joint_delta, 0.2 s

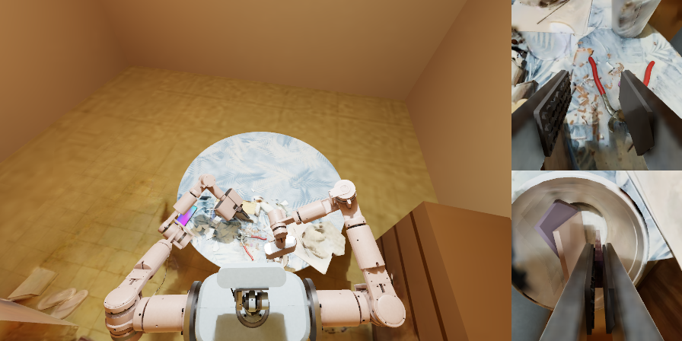R joints 10 98 -21 -96 98 72 86, 264 -144 129, 2 -9 -100, 26 -96 9, 4. L joints -143 -96 133 -57 -75 92 75, 452 37 165, -35 -61 -71, -87 50 0, 37. Camera -69 -9 1258, 62 -1 -78, -2 -100 0

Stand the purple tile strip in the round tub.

R487504488501483489512496 L500500500500500500500501
